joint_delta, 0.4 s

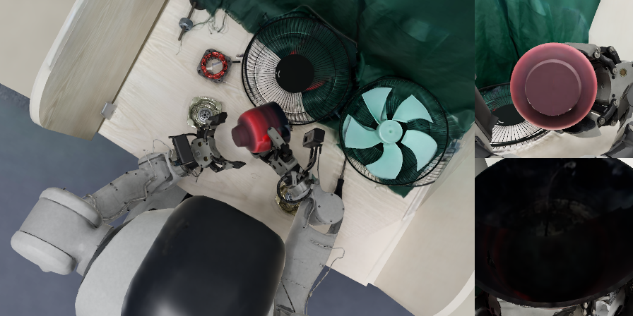R joints -95 -89 87 -92 10 3 64, 348 7 153, 42 90 6, -25 19 -95, 109. L joints 104 -76 -64 -86 92 -13 56, 308 56 181, 69 -60 41, -67 -75 3, 118. Camera 218 6 1387, 4 2 -100, 45 -89 0

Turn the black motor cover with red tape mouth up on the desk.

R500500500500500500500460 L508506497492498500503502
